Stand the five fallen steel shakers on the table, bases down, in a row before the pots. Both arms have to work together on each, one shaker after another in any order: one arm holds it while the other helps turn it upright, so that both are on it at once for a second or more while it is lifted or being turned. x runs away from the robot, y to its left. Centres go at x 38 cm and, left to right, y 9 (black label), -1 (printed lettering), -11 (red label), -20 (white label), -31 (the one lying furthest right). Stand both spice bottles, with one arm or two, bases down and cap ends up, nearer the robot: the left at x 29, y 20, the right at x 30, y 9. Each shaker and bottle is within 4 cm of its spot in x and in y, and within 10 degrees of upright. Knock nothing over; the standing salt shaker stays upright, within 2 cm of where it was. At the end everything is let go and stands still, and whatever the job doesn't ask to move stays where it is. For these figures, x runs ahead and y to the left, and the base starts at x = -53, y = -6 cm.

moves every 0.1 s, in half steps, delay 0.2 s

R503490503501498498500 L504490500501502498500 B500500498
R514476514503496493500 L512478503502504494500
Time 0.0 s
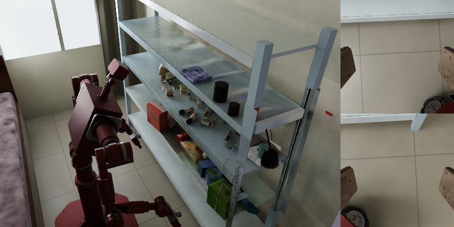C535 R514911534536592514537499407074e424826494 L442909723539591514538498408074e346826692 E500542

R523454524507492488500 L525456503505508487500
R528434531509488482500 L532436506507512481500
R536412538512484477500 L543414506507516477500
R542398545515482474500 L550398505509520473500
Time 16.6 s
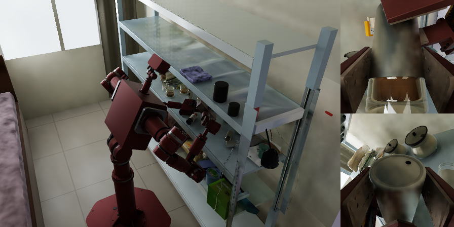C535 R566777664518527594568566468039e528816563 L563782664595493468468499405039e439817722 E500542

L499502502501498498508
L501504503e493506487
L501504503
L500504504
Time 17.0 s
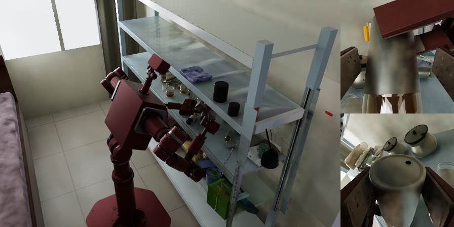C535 R565778664518529594569565467039e526816564 L562782663594491468467500405063e437819719 E500542

hold
hold
hold
hold
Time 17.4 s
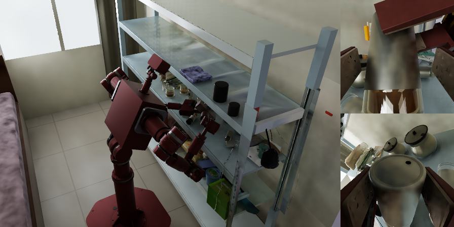C535 R565778664518528594569565467039e526816564 L562782663594491468468500405063e436819719 E500542

hold
L481502506
L461504513
R502506517498498492490 L426510519499492502500
R502512533495496484490 L396512523499484502500
R502524567492490468490 L387514516499470502500
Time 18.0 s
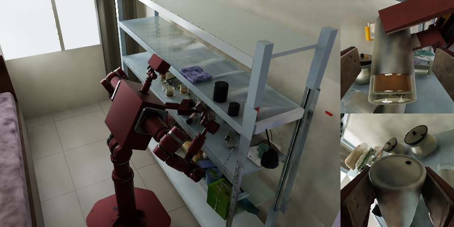C535 R566778665518528594570563467039e527816565 L554782666595490470470500405063e426822715 E500542

R505532596491486454490e504484530 L383514507499458502500
R506534610489484449490e506478540 L410510502499466502500
R503536617489484449490 L441508500499476502500e403482384
R505542605490486451490 L472506501497488501500e449486434
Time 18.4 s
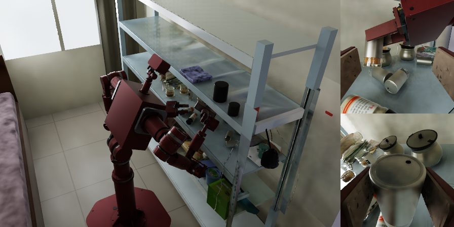C535 R567785684518530594589536471039e527813570 L531784667599491494494500400063e403826697 E500542

R503542595490486456490 L493504501
R500546566495492472490
R494548540498496487490
R499542515498498495490
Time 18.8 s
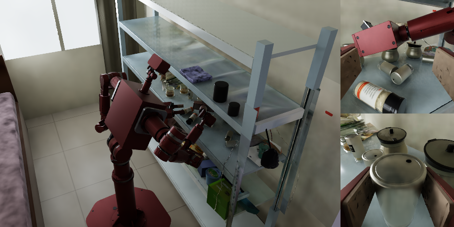C535 R567794704518530594598504480039e523808580 L527784668600491500500499400063e393824686 E500542

R499532502
R501520498
R500512500
R500506500
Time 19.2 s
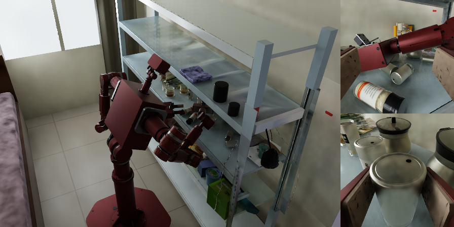C535 R567801706518530594598502480039e521808581 L527784668600491500500499400063e393824686 E500542

hold
hold
hold
R501500498500500500519
R501500498500500500519
